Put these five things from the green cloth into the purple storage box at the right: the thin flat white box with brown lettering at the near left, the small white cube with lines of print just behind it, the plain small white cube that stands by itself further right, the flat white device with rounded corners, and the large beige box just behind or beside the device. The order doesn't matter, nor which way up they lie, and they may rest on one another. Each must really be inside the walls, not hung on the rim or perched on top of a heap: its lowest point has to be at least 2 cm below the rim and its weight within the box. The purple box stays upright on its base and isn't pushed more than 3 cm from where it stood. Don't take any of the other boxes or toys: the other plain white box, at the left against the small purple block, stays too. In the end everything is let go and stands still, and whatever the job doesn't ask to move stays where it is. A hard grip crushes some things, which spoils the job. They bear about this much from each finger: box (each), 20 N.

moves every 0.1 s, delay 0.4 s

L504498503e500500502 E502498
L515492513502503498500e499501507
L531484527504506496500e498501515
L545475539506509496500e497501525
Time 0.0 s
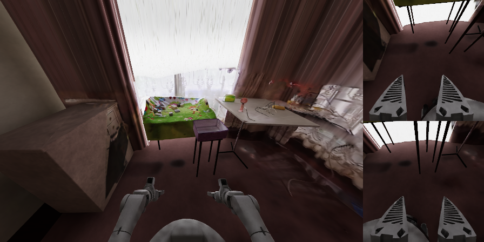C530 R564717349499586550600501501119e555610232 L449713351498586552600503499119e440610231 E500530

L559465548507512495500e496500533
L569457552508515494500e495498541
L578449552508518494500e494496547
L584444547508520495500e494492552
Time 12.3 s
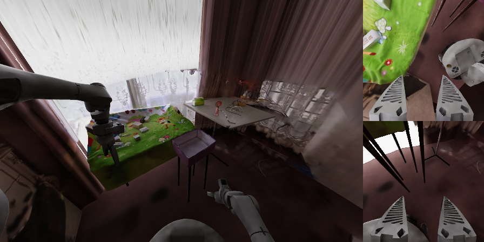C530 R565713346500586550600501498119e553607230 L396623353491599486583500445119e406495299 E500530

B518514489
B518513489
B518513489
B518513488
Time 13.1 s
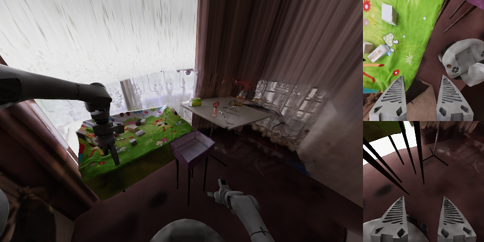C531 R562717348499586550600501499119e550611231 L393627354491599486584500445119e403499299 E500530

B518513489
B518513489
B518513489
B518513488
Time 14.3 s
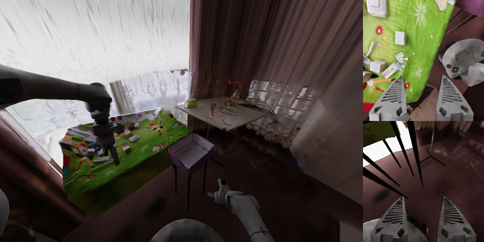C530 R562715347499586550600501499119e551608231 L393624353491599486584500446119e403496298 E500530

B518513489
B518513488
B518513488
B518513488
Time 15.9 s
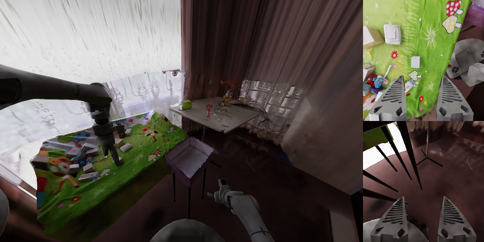C530 R561717351499586550600501500119e550611234 L391627355491599486584500446119e402499301 E500530

B515508492
B511506495
B507503498
hold
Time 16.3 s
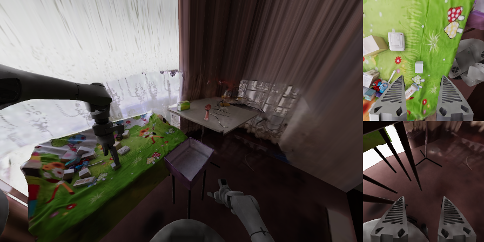C530 R563713346499586550600501499119e552607229 L394623351491599486584500446119e404495296 E500530

hold
hold
hold
L500500499500500500460
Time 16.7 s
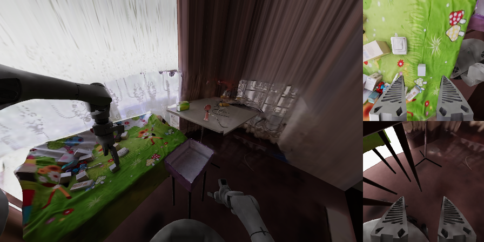C529 R563712348499586550600501499119e552605231 L394621353491599486584500446119e404493298 E500530

L500501499500500500460
L500501500500500500460
L500501500500500500474e503497501
L500501499500500500483
L500498503
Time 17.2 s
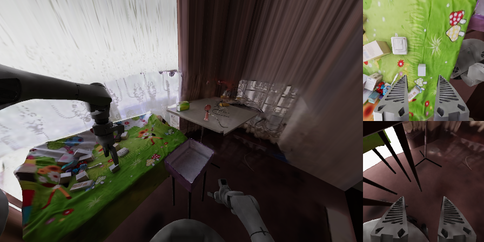C529 R563712348499586550600501499119e552605231 L394621353491599486584500446087e404493298 E500530

hold
hold
hold
L498513498502501498500e490506494
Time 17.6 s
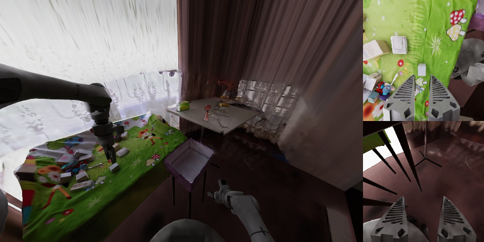C529 R563712348499586550600501499119e552605231 L393622352491599486584500446047e404493299 E500530

L495537497507503494500e471520480
L496555494511503492500e458532468
L498546493509501493500e465530470
L501523493504499496500e484516485
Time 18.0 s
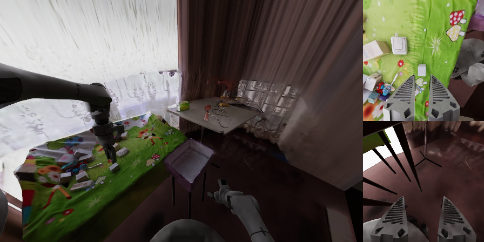C529 R563712348499586550600501499119e552605231 L394622353491599486584500446047e405493299 E500530

L500508494
L501501498
hold
hold
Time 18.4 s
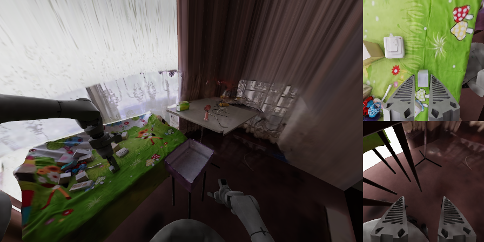C529 R563712348499586550600501499119e552605231 L392638353499600500582501443047e392502289 E500530

hold
L501501499500501500495
L501502499500501500495
L500501500500500500495
L499501500500500500495
L499501499500500500495
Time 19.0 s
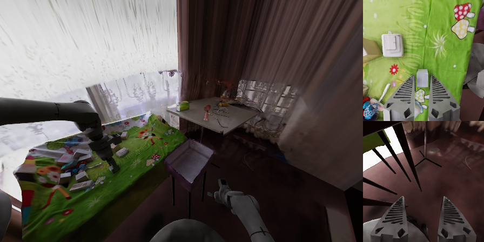C529 R563712348499586550600501499119e552605231 L392639352500600500582500443047e391503288 E500530

L499500499499500500495
L499500499499500500495
L498501500500500501495
L499500500500500500495
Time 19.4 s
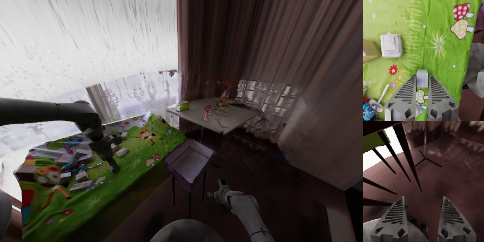C529 R563712348499586550600501499119e552605231 L392639352500600500582500443038e391503288 E500530

L501500499500500500495
L500500500500500500495
L500500499500500500495
L501500499500500500495
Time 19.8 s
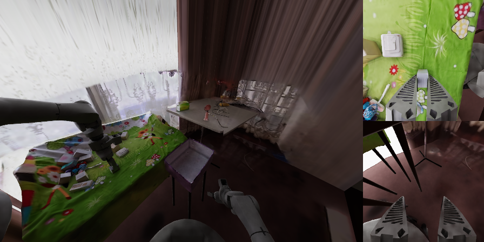C529 R563712348499586550600501499119e552605231 L392639352500600500582500443031e391503288 E500530

L500499500500500500495
L500500500500500500508
L503498504e503498503
L510492515501502501500e510495511
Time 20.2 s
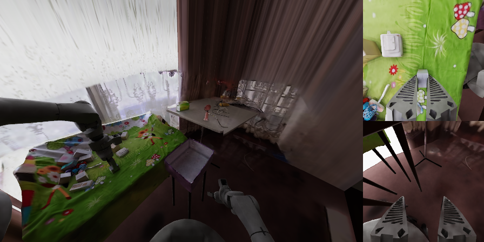C529 R563712348499586550600501499119e552605231 L392640352500600500582500443029e391503288 E500530

L522485532502504503500e520491522
L537480544503506504500e532489532
L556481547502508503500e542489538
L576482548502510502500e551491540
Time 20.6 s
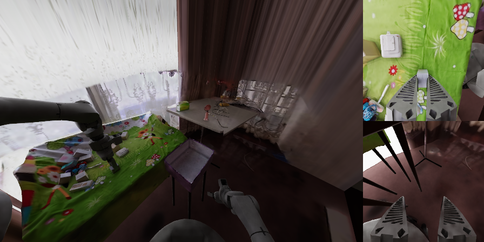C529 R563712348499586550600501499119e552605231 L393639353500600500582500443029e393502290 E500530

L594487541502511501500e558494539
L607492529501512499500e562497534
L614496515499513497500e563501528
L611500502498512497500e560504521
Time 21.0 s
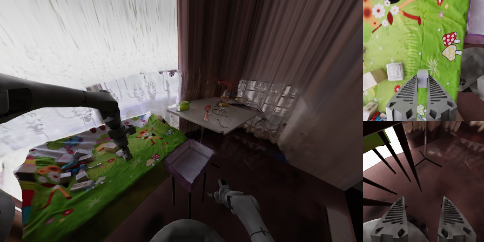C529 R563712348499586550600501499119e552605231 L412631371497600504577505436029e406498302 E500530

L598503491498510497500e552506515
L576504486498508497500e540505509
L547503489498505498500e525504504
L519501496e511502502
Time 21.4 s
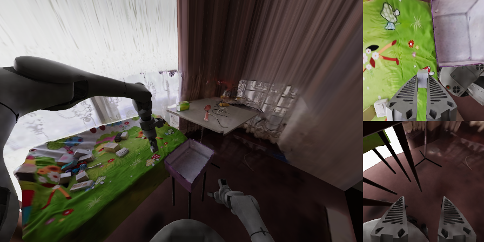C529 R563712348499586550600501499119e552605231 L456627381502600505566503425029e428497314 E500530

L504501499
hold
hold
hold
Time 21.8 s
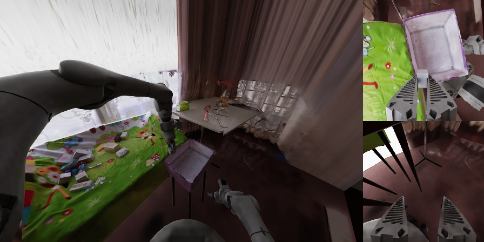C529 R563712348499586550600501499119e552605231 L483627377506600502559498419029e443499318 E500530

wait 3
L507525493499501502500e512512504
L524578477498503504500e539539510
L540615462498504505500e560562509
L538595465499503504500e553555503
L524544481e527528499
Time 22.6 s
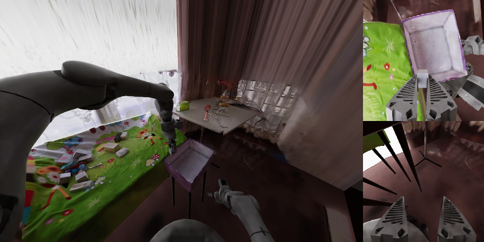C529 R563712348499586550600501499119e552605231 L483629377505600502559498419029e446501318 E500530

L510510495
L503500501
L502500500
hold
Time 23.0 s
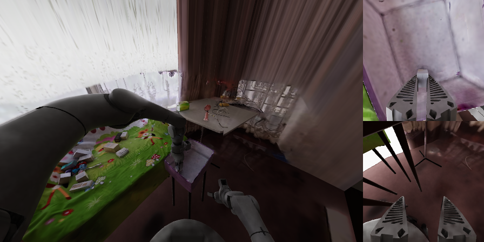C529 R563712348499586550600501499119e552605231 L494664366499600500556500417029e462518321 E500530

L502500500
hold
hold
L501500500500500499540
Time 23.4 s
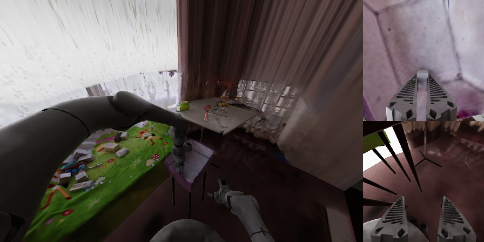C529 R563712348499586550600501499119e552605231 L495665366499600500556501417029e463519321 E500530

L500501500500500500540
L499501500500500500540
L499500500500500500540
L499500500500500500529
L500500500500500500512
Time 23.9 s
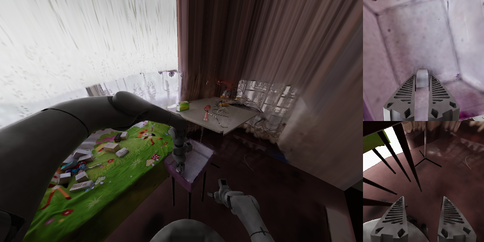C529 R563712348499586550600501499119e552605231 L495665366500600500556500417055e463520321 E500530

hold
hold
hold
L496484501500498499500e489488501
